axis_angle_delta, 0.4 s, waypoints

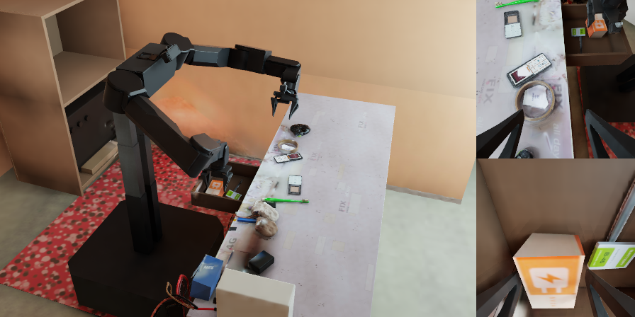R 293 -80 -46, 0 -17 -99, 100 4 -1, 69. L 460 264 132, -1 -71 -70, -100 1 0, 68. Camera 900 -1533 1167, -28 78 -56, 94 33 0

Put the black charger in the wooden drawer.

right position: 1.6 -1.4 11.2; rotation: 0.27 -0.29 -0.92 5.0; gripper: 7.0
left position: -0.1 0.0 -0.2; rotation: 0.80 0.56 -0.22 0.2; gripper: 6.8
